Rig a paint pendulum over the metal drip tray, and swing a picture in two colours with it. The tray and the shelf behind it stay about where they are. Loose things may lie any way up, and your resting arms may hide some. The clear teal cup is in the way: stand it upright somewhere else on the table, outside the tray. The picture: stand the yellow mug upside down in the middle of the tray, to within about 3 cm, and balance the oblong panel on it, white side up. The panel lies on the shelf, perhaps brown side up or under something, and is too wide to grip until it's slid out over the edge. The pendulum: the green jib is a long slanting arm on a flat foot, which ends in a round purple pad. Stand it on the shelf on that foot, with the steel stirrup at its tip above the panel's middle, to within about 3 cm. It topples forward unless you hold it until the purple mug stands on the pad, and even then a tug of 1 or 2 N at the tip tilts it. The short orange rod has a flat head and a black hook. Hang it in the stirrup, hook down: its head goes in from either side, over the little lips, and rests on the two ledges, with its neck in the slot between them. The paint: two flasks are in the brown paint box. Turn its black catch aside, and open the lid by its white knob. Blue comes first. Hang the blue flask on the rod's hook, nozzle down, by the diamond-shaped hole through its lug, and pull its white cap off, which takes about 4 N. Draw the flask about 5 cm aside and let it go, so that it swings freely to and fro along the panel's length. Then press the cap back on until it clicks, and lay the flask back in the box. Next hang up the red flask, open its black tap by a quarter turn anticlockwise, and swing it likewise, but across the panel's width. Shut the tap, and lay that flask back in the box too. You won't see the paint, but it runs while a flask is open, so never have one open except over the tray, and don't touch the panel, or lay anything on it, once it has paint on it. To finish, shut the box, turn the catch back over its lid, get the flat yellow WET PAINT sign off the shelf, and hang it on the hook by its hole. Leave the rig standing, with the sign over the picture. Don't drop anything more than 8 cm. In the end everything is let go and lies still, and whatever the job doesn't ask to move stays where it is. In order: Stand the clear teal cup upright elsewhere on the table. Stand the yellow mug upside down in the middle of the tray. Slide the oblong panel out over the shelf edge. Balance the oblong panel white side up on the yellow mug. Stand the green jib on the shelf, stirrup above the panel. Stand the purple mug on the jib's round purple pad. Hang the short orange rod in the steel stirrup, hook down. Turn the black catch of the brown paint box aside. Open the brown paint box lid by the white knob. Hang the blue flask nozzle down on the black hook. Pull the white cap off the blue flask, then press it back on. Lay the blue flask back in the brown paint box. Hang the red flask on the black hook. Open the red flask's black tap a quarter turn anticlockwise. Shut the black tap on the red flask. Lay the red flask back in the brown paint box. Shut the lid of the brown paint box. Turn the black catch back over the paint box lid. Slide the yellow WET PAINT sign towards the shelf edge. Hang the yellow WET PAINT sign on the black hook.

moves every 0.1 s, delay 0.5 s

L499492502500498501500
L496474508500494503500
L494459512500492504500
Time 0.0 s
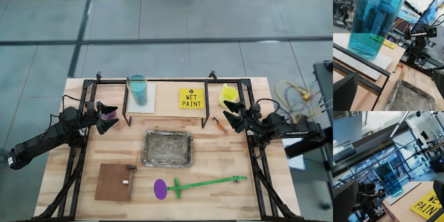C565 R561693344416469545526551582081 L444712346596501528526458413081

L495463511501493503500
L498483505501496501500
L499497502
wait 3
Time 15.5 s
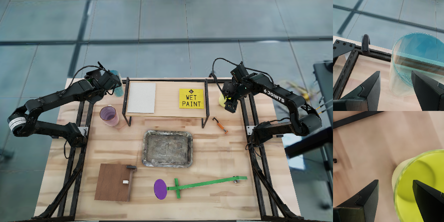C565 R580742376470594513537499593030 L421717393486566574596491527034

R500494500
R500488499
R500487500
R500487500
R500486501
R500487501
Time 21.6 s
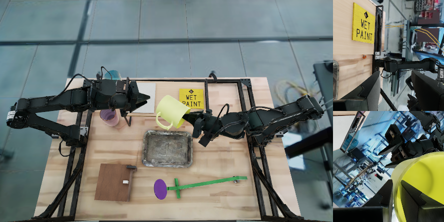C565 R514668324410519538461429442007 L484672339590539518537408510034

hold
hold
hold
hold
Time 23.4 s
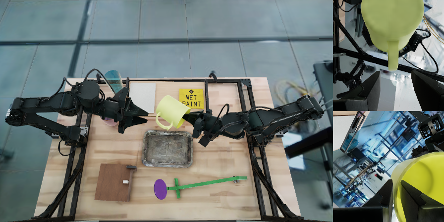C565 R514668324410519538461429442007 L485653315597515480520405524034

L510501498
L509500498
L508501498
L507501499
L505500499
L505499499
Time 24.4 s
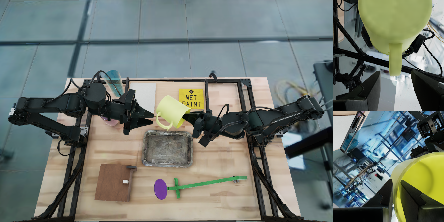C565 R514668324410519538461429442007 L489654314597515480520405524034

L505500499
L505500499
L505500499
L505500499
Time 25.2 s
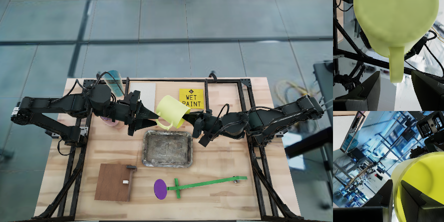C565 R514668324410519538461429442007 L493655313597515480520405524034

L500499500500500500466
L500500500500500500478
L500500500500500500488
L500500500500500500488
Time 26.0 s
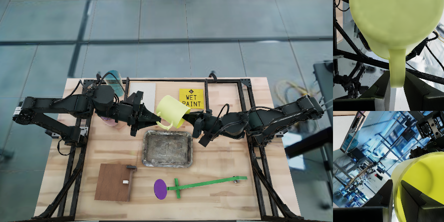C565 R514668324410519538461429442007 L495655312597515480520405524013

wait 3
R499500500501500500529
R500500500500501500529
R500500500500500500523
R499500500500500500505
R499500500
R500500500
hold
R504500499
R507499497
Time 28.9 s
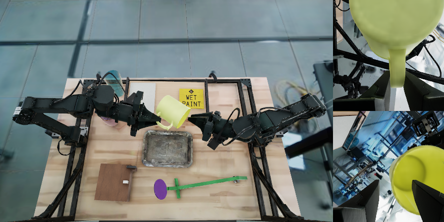C565 R521666321409518539461429442034 L495655312597515480520405524013

R503500499
R502500499
hold
hold
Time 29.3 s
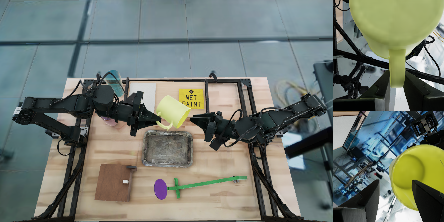C565 R523666320409518539461429442034 L495655312597515480520405524013

hold
hold
L505511505503496504490
L514536517511489514490
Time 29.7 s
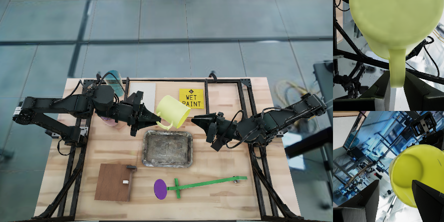C565 R524665320409518538461429442034 L495655312597515480520405524013

L517555528519485522490
L511548524517488520490
L504522512509494509490
L501504502
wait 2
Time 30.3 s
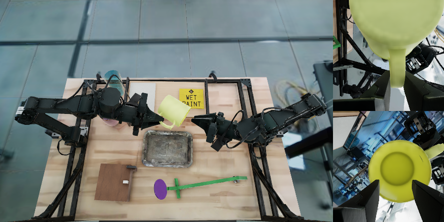C565 R524665320409518538461429442034 L498664316595528490530406517013

hold
hold
L502510497502501504490
L507538488510504514490
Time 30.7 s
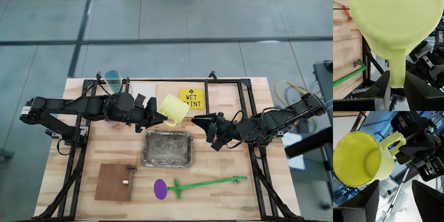C565 R524665320409518538461429442034 L500673321591541502541409509013

L509574476521507526490
L502602468532512536490
L489611466539518540490
L476606469541523541490
L469590476539524538490
L470566484533521531490
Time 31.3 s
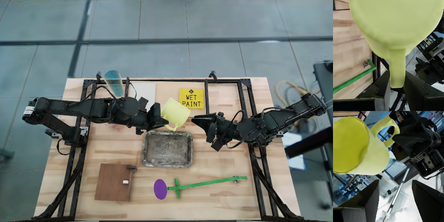C565 R524665320409518538461429442034 L501683318586552503552414499013

L479538492521514519490
L492514497509506507490
L499503501
hold
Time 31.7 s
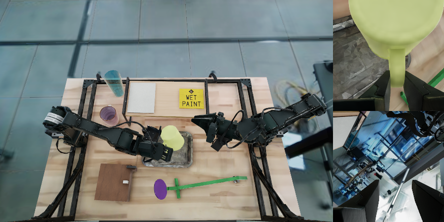C565 R524665320409518538461429442034 L495725305550584521578467447013

hold
hold
hold
L500506500
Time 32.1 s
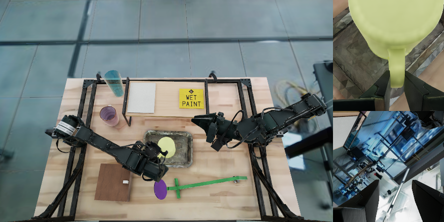C565 R524665320409518539461429442034 L488738301536586536571500430013

L500512500
L500516500
L500510500
L500508500
L500509499
L500510500
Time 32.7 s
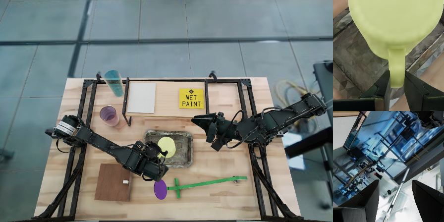C565 R524665320409518539461429442034 L488740302536586536571500430013

L500508500
L500504500
hold
L500501500500500501523
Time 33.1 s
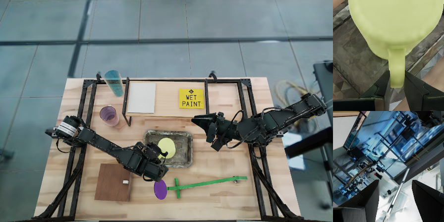C565 R524665320409518539461429442034 L488744302536586536571500430013

L500501500500500501523
L500500500500500500518
hold
hold
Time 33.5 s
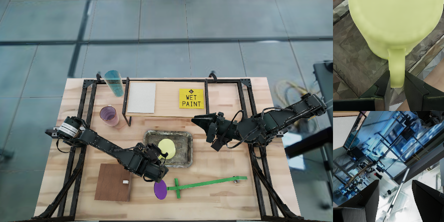C565 R524665320409518539461429442034 L488746302536586536571500430013

hold
hold
L498495498
L495490496
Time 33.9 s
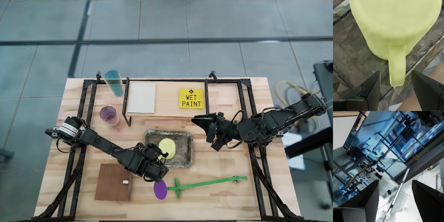C565 R524665320409518539461429442034 L488746302535586536571500430034

L494487494
L495488495
L496488495
L495488495
L495487494
L495488495
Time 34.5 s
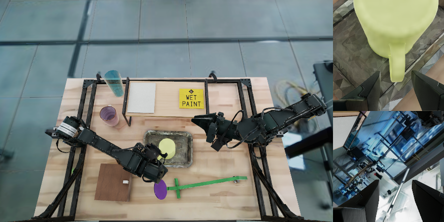C565 R524665320409518539461429442034 L487744301535586536571500430034

L497493497
hold
hold
hold
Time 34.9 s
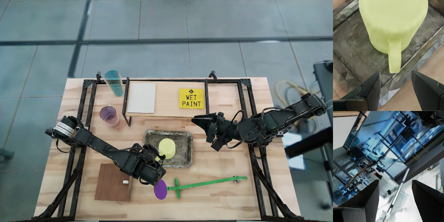C565 R524665320409518539461429442034 L485739299535586536571500430034

hold
L501498506499499501500
L504493521498495503500
L507485540496489506500
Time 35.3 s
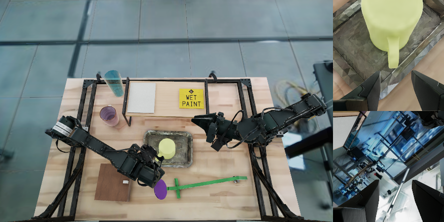C565 R524665320409518539461429442034 L484737298535586536571500430034

L505479557494484508500
L500474568491481508500
L493472572490480508500
L487472568489480507500
L483475559490482506500
L483480546491486504500
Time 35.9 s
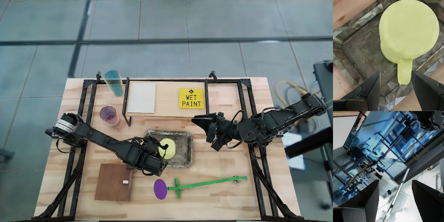C565 R524665320409518539461429442034 L486733309527589536578501438034

L488487527495492502500
L495495510498497501500
hold
hold
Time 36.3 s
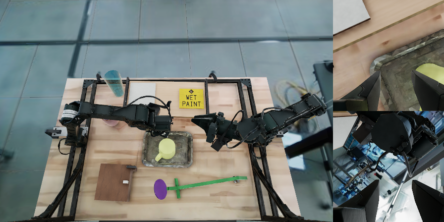C565 R524665320409518539461429442034 L483722337508596528592504462034

hold
hold
hold
L500499509499498500500
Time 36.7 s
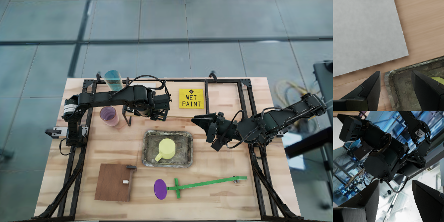C565 R524665320409518539461429442034 L479718347502597523596504471034

L500498534499494499500
L495497565499489498500
L487497585500486498500
L479497590500485498500
L475497578500487498500
L480497551500492498500
L491499520
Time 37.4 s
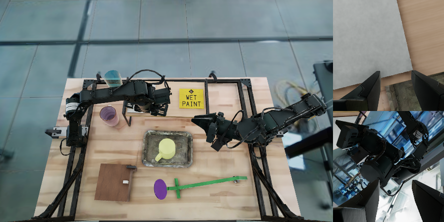C565 R524665320409518539461429442034 L479717355502598522597503477034

L499500503
hold
hold
hold
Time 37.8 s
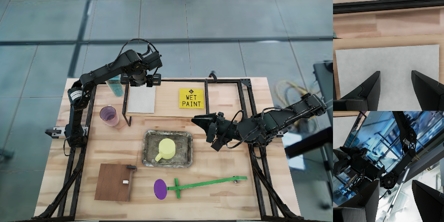C565 R524665320409518539461429442034 L471716388500598522600501496034

hold
hold
L501502506500500500530
L502505511500500501530
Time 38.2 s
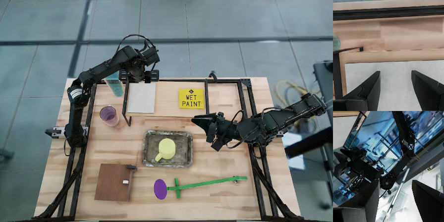C565 R524665320409518539461429442034 L470716391501598521600500497034

L502506514500499501519
L502508511
L501512509
L500509505
L500506502
L500503500
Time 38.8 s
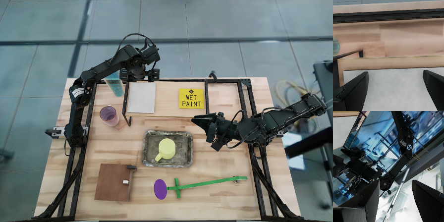C565 R524665320409518539461429442034 L470717393500598521600501497061

L500502497
L500501495
L500500492
L499501490
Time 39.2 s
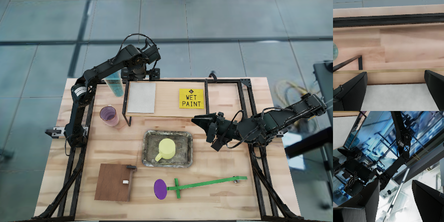C565 R524665320409518539461429442034 L470721396499598521600501498063

L499501488
L499501489
L500501489
L500501488
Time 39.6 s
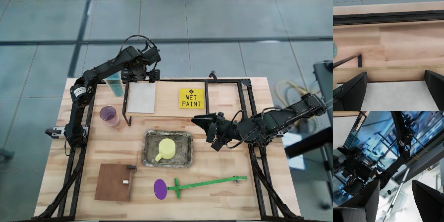C565 R524665320409518539461429442034 L470722395500598521600501497063

L499500488
L499501488
L500501488
L500501488
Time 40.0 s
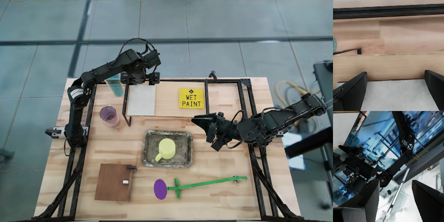C565 R524665320409518539461429442034 L470722391500598522600501497063

L499501488
L499501488
L499501488
L500501489
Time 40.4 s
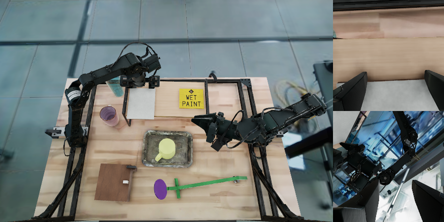C565 R524665320409518539461429442034 L470722386500598522600501497063

L500501493
L500501493
L499501492
L499501492
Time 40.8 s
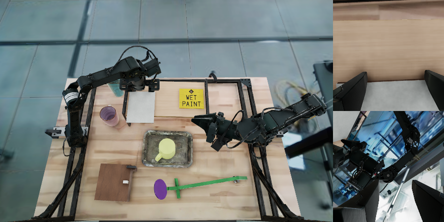C565 R524665320409518539461429442034 L470722381500598522600501497063

L500501493
L500500493
L499500493
L499501495
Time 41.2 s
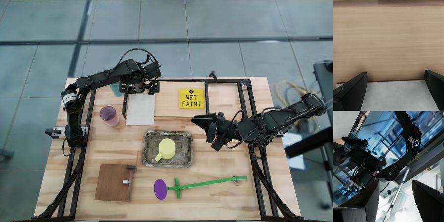C565 R524665320409518539461429442034 L470722378500598522600501497063

L499501497
hold
L500495502500500500469
L500489502500501500469
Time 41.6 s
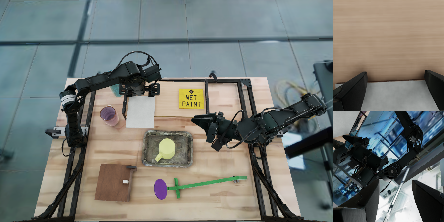C565 R524665320409518539461429442034 L470722375500598522600501497063

L500484504500500499479
L499486503500500500495
L500493502
L500498501
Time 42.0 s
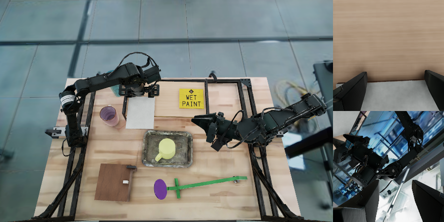C565 R524665320409518539461429442034 L470722374500598522600501497058

hold
hold
L500491497500501497500
L499469489500502489500
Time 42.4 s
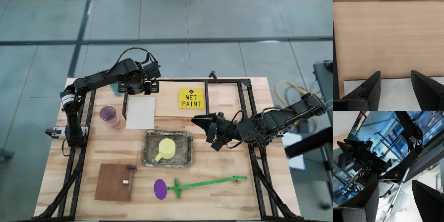C565 R524665320409518539461429442034 L470717375500598522600500498032

L494444479501503480500
L487428471501504474500
L481427467501505473500
L479438469501505476500
L484460478501504484500
